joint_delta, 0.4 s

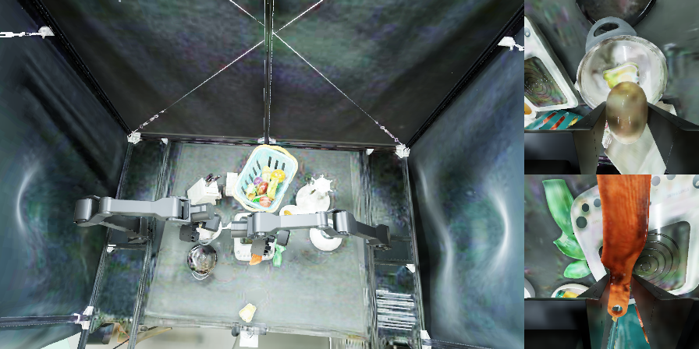R joints -7 132 120 -80 8 -73, 10 -20 72, 14 -4 -99, 26 97 0, 20. L joints 13 74 52 -55 -8 110, 48 212 97, 16 -22 -96, 25 95 -18, 38. Camera -264 -28 1331, 38 2 -93, 3 -100 -1

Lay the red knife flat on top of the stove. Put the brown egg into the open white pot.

R499498456545501500488 L523530462569525522488
